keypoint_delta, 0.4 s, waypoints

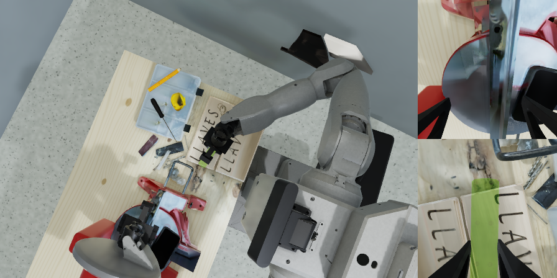R 15 1397 36, -22 91 -35, -83 2 56, 33. L -257 1318 -254, -5 100 -1, 92 4 -39, 89. Camera 1494, 0 100 5, 100 0 0

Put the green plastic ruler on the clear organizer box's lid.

R480486509500500505515500488 L500500500
